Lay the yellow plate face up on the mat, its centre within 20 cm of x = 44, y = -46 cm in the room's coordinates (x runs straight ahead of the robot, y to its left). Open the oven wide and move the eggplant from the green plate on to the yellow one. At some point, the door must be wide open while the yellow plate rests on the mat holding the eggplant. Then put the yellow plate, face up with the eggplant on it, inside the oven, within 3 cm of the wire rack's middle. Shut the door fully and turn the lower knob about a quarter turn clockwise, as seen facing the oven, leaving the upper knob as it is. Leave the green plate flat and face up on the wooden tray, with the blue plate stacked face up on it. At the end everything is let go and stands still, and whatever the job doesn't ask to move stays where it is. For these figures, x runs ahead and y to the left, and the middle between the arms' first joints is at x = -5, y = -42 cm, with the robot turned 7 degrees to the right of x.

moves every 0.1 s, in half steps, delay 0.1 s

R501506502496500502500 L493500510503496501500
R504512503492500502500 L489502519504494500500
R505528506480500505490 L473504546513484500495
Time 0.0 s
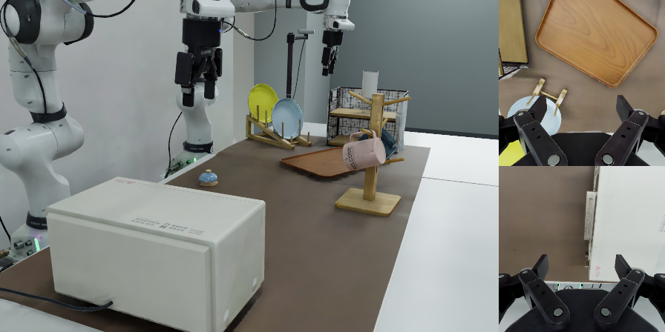C517 R473541489491600504462501408088e380498548 L574552707492600501462498407088e467498744

R509542509469500510490 L458504571521476501495
R504536514473500508490 L459500563518480500495
R498536519470500507489 L449496570520478500494
R492534517468502506490 L443496580522474499494
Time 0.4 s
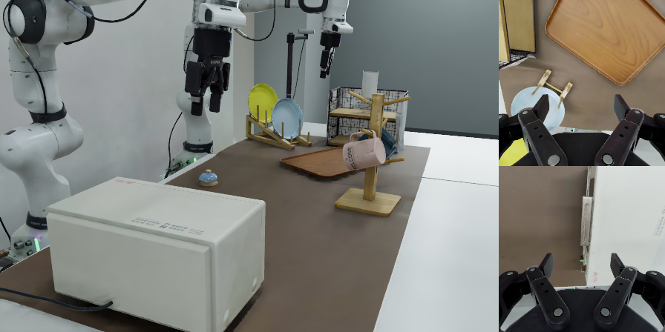C517 R476547490487599492462488408078e380498549 L571554715490599508471505405083e465498745

R489536514466502507490 L438498584524472500494
R491540518462500509489 L432500591524470500493
R491544519460500508489 L431500594526470499495
R493544519461500507490 L434502590524470500495
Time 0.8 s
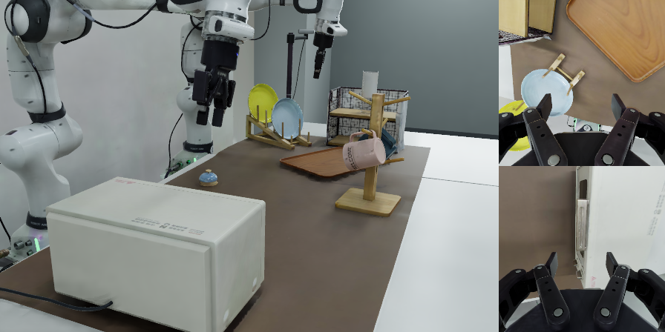C517 R478553492481595476463470412057e379497552 L564554726487597519484516403072e460496747

R492544517461500507490 L432502591526470499494
R493542514461498507490 L433502593526468499495
R493538512461498507490 L436502590526470499495
R493540510461498507492 L434502590526470499494
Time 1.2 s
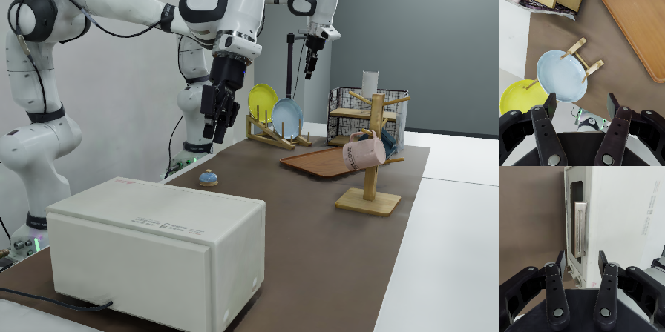C517 R479561495476588459465453419047e379497554 L556555738483594528497528404067e454496750

R494542505460498510492 L432502591526470499495
R495542503462498509493 L435502588526470499494
R496546497463498511500 L433500589526470499494
R499548489461498512500 L434500590528470498494
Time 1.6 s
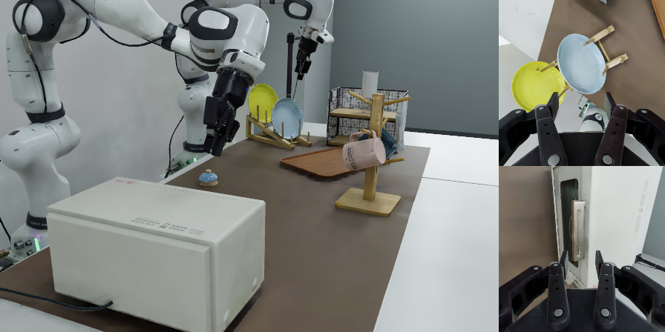C517 R478567496471578444468437429039e381497555 L549555750477590537510540409061e450495751

R499548485463498511500 L437500587528472498494
R496550482464498513500 L435502588528470498494
R493550481462498513500 L434502590528470498495
R491546480463500515500 L435502588526472499495
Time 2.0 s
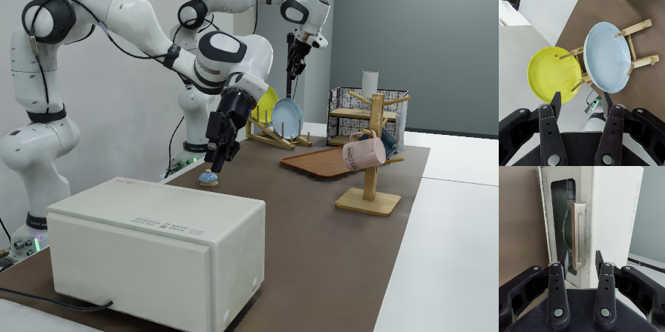C517 R478575494468567433472425439039e385499556 L542556761471585543521550416053e446495752

R490540483465500514500 L435500588526472499494
R493536486467500513500 L433500589528470498494
R495530485470500512500 L436500585527472496494
R495520489476498509500 L434502586527472496494
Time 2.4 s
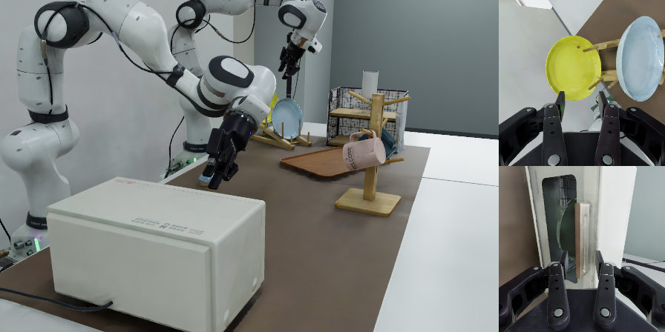C517 R476583492463551423479414453039e392501555 L534557775462578549533561428045e443495753

R498512490479498508500 L432506587525472497495
R497504493483498506500 L435506579523476498495
R497498495486498502500 L436516576521480497500
R498494496489498501500 L439522568517484499500
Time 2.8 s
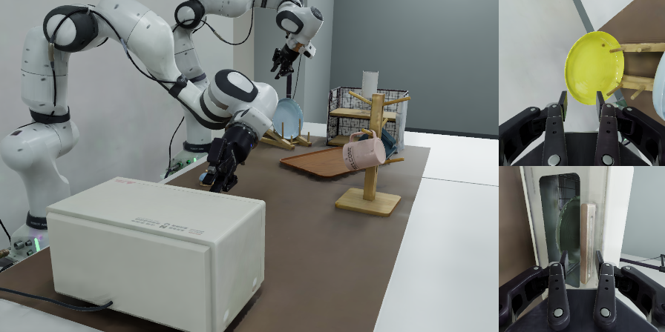C517 R476586491461546420482411458039e395503555 L527558785456573552540568438040e441495754

R499492498491498500500 L444524559514488498500
R497490499494498501500 L459518544511492495500
R497490499494498501500 L469518537508496494500
R497490499494498501500 L473518532507500492500
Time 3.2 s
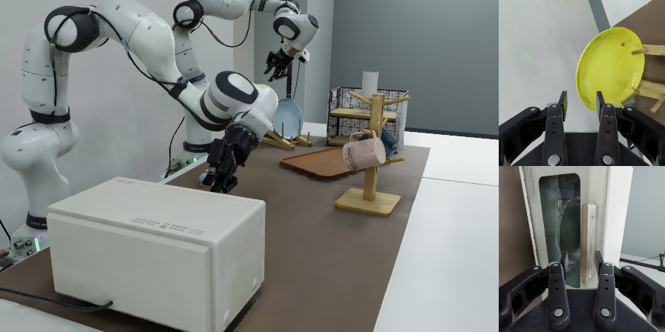C517 R476586490461545420482411459039e396503555 L520562793451569552543572445040e438496755

R497490499494498501500 L474520530506500493500
R497490499494498501500 L475520527506500493500
R497492499494498501500 L479516525506500493500
R497494499 L482512524506500493500
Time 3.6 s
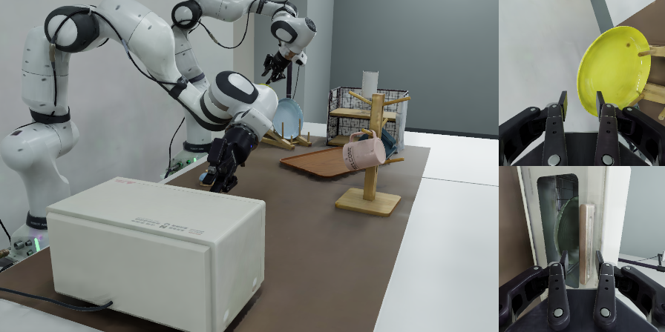C517 R476585490461543419482410461039e396503555 L518565795450569553543572446040e436496755

L483510521506500493500
L483510521503502492500
L484512523503502492500
L485508520503502492500
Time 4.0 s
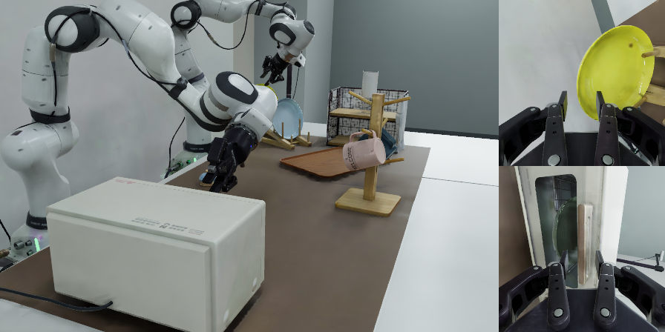C517 R476585490462542418482409461039e396503555 L517567797451569553543572446040e435496755

L486504518504500494500
L489500514504502494500
L493500512504502494500
L493498512504502494500
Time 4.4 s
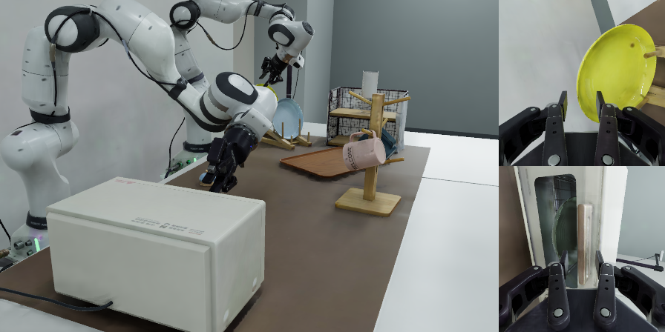C517 R476585490462542418482409462039e396503555 L516568797451569553543572446040e434496756

L493498512504502494500
L493498512504502494500
L493498512504502494500
L493498512504502494500
L493498510504500494500
L494500507
L497500504
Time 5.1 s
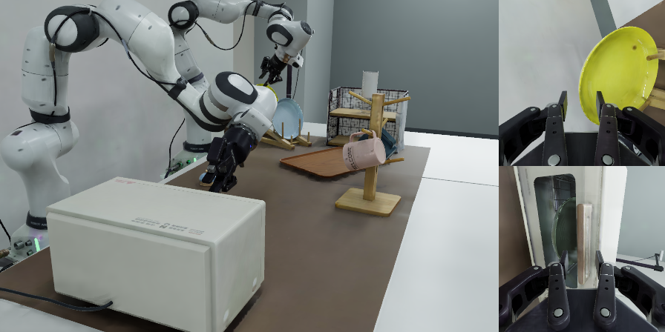C517 R476585490462542418482409462039e395503555 L515567799452569554544572447040e433496756

hold
hold
hold
hold
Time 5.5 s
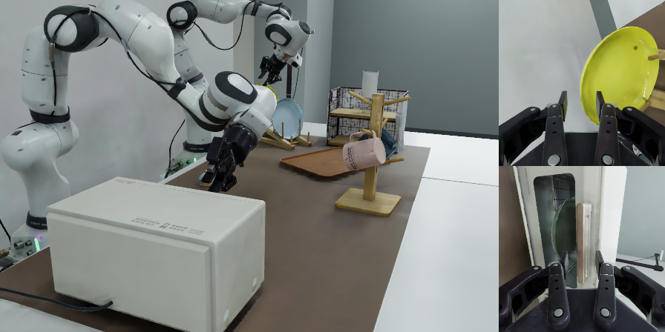C517 R476585490462542418482409462039e395503555 L515567799453570554545572447040e431497756

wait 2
L496508506
L493516512
L483528521
L477534526
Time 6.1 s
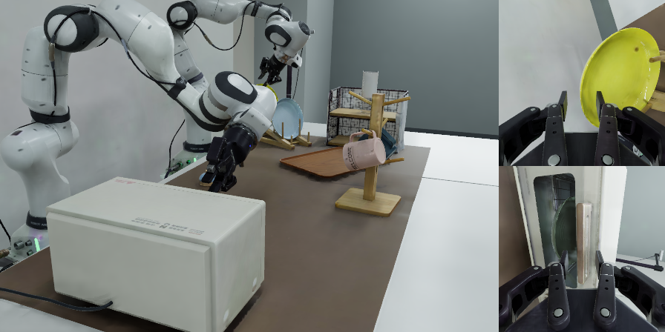C517 R476585490462542418482409462039e395503555 L514569800453569554545572447040e431497756

L477530522
L481522516
L487510506
L492502502
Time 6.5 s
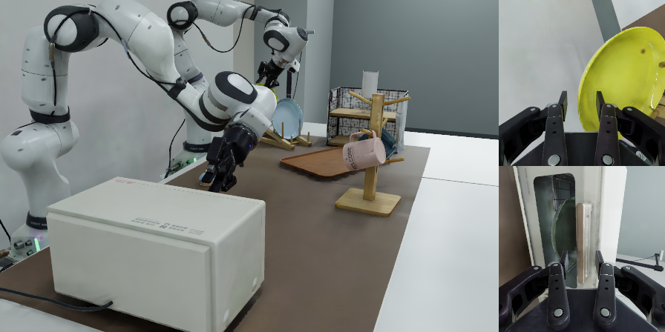C517 R476585490462542418482409462039e395503555 L512574804452569554545572448040e431497756

L496498500499502498478
L496496500499502498478
R496506491 L497496499499502498471
R492510484 L497498499499502498486
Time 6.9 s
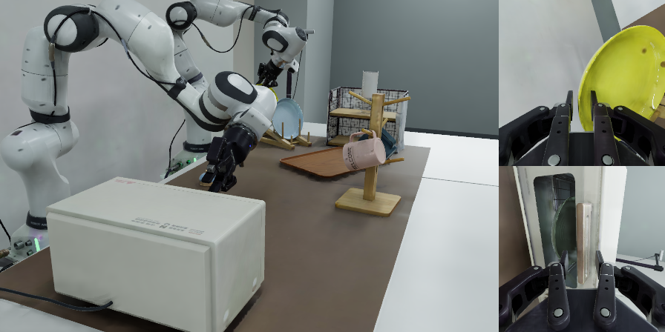C517 R476585490462542418482409462039e395503555 L511574804452569554545572447021e430497756

R487516468 L497498499500502500490
R484522457
R485520458 L498500501500500500495
R486518465
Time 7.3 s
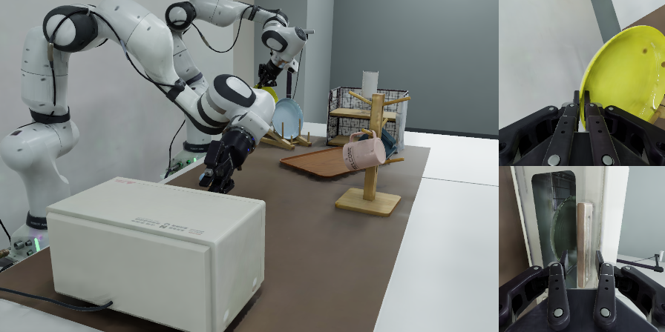C517 R474587487461542418483409462039e395503554 L511574804453569555545572447008e429497757

R492510479
R497506488
R498502492
R500500491
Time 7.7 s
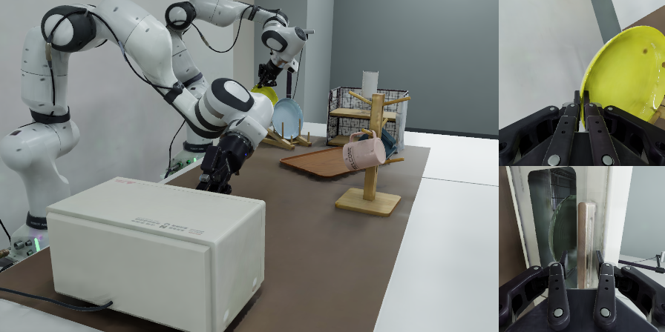C517 R473588485461542418483409462039e395503554 L511573804453569555545572448007e429497757

R500500491
R500500491
R500500491
R500500491
R498502492
R497502495 L499502498498500501495
L499502498498500501495
R498500501500500500461 L499502498498500501494
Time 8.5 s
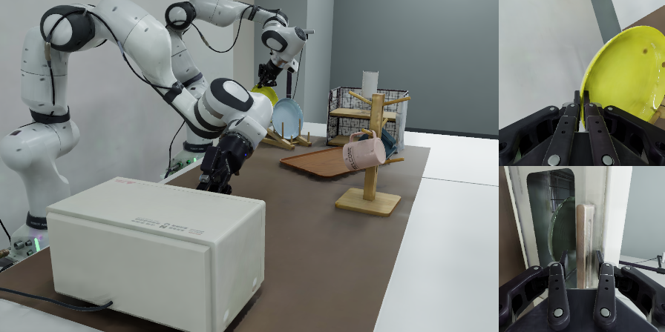C517 R473588484462542418482409462039e395502553 L511573804453569555545572448007e429497757

R500500500500500500461
R500500500500500500461
R500502500500500500478
R501504502502500499481
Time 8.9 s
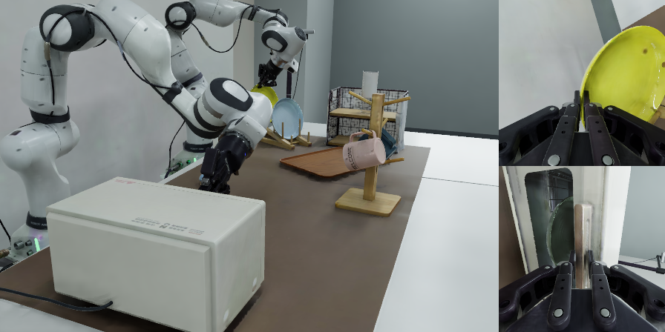C517 R473588484462542418483409462019e394502554 L511573804453569555545572448007e429497757

R501504502502500499481
R501504502502500499481
R501504502
R501504502
R501504502
R501504502
R501504502 L497496499
R501504502 L497492499
R501504502 L495480503
R501504502 L493466503
R501504502 L491446509
R501504502 L488428512
R501504502 L487408515
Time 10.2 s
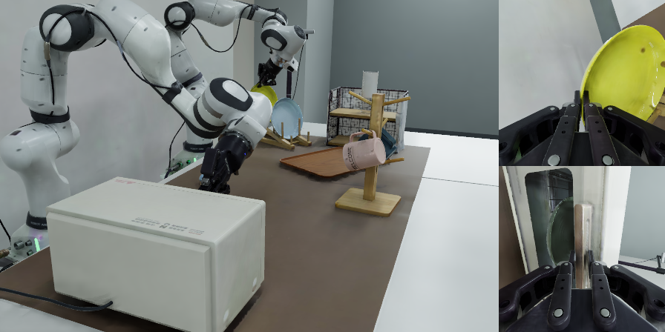C517 R473588484462542418482409462019e394502554 L511572804453570554545571446006e428497757

R501504502 L486398518
R501504502 L490414516
R501504502 L492418517
R501504502 L494426516505502502495
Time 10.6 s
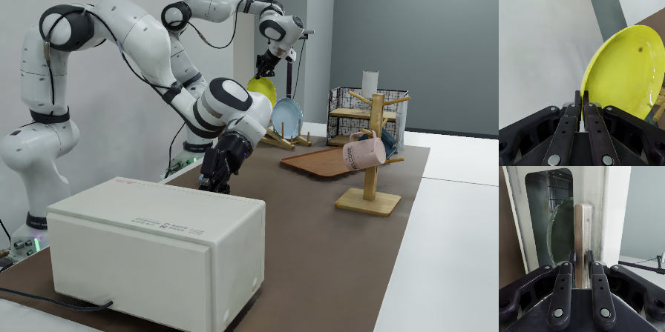C517 R473588484462542418482409462019e394502554 L509563805453572552546570445006e425498757

R501504502 L496428515508502503495
R501504502 L496430515508502503495
R501504502 L498434514508502503495
R501504502 L500442513508502503495
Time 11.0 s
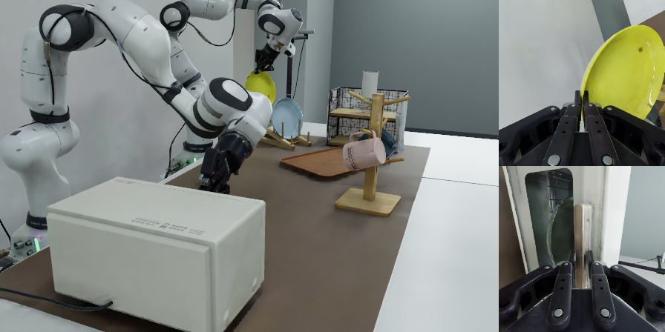C517 R473588484462542418482409462019e394502554 L508557806453572551547569445006e423499757

R501504502 L500446513508502503495
R501504502 L498448514509502505495
R501504502 L497446512511502504495
R501504502 L497446512511504504495
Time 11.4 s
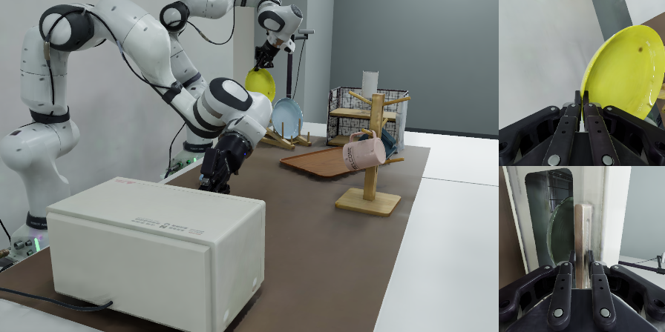C517 R473588484462542418482409462019e394502554 L507554807453572551547569445006e423499757

R501504502 L499448512510504502495
R501504502 L500452509508504503495
R501504502 L500456509508502503495
R501504502 L500460509509502505495
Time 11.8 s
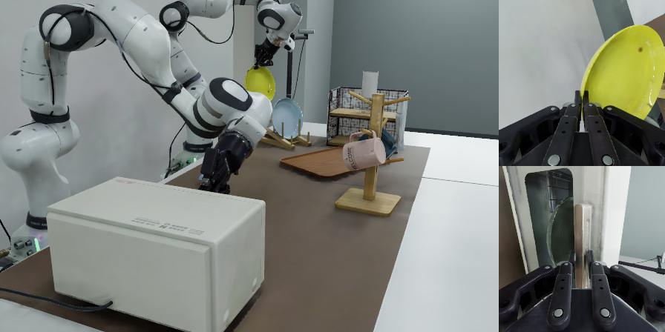C517 R473588484462542418482409462019e394502554 L507552807454572551547569445006e423499757

R501504502 L500462509509502505495
R501504502 L500464509509502505495
R501504502 L502464508511502504495
R501504502 L502464508511502504495
R501504502 L502464508511502504495
R501504502 L502464508511502504495
R501504502 L502464508511502504495
R501504502 L502470504508502503495
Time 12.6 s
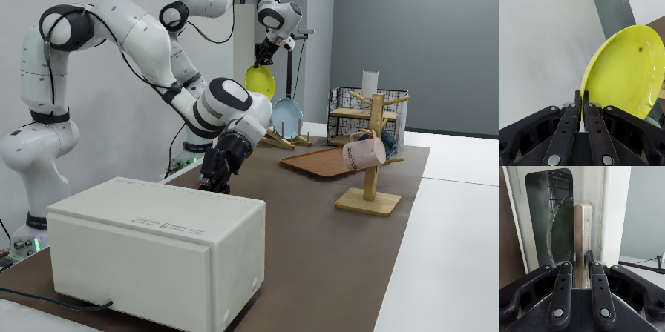C517 R473588484462542418482409462019e394502554 L507550808453571553546571446006e423499757

R501504502 L504480503
R501504502 L501490502
R501504502 L502496504
R501504502 L502498504
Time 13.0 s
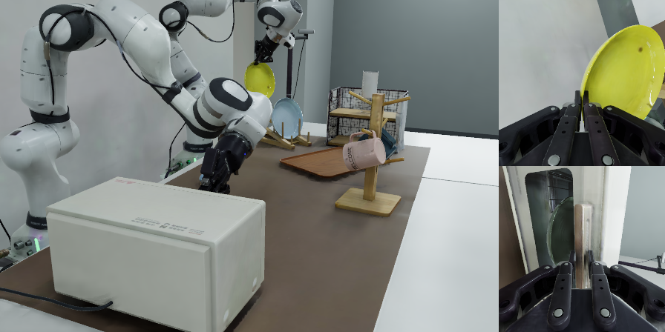C517 R473588484462542418482409462019e394502554 L507548808453570554546572447006e423499756

R501504502 L502498504
R501504502 L502498504
R501504502
R501504502
R501504502
R501504502
R501504502
R504506509496502502490 L505498487497502499495
R508508518495502503490 L506498475494504496495
R517516536486502507490 L510498447488510493495
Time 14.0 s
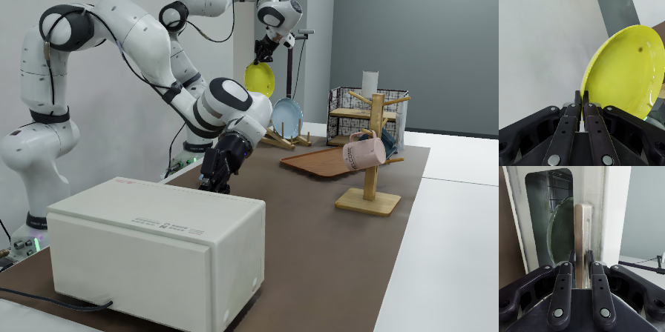C517 R473588484462542418482409462019e394502554 L507547808454570555545572447006e423499756

R526522556476502511490 L511500420480514490495
R528524560476502511490 L507502421479514488495
R531532567475502512490 L505500412477516484495
R533538571475504512490 L502500404474518483495
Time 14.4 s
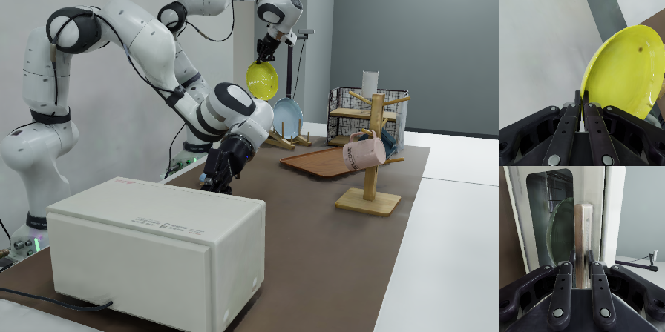C517 R474589487462535414485406468019e398504555 L510546800458573554543568441006e422499756

R533544571475504512490 L501500394471518480495
R527540558480504509490 L498502415475516485495
R525546554478504510490 L499506414475516485495
R525550553478504510490 L501512409473516484495
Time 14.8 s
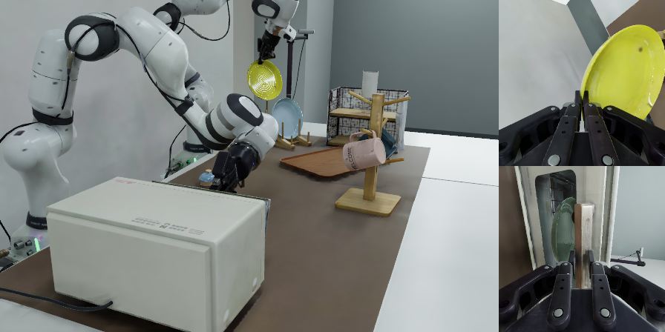C517 R477591494461524411490403478020e405508557 L512545788467580550542560432006e418500757

R525556553475506512490 L506516395470518483495
R521552545480506509490 L506514420475514485495
R520558543480506509490 L506520418475514485495
R519562540478506510490 L506530413472516487495
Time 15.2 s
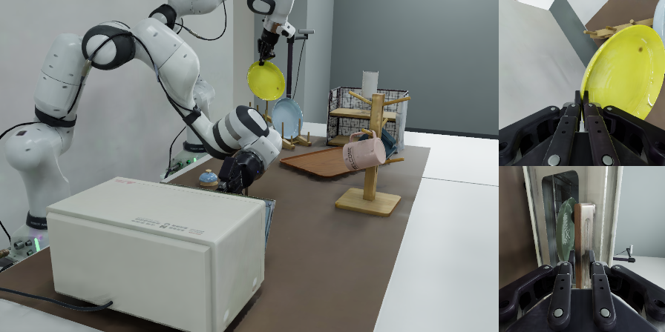C517 R480595500460515409494401486020e413514559 L513546777474586544539551423006e415502758

R518566538476506511490 L506540400470518488495
R514556529480506509490 L501536422475514490495
R511552524482506508490 L499544423476514491495
R509546514483506506490 L499550419473512490495
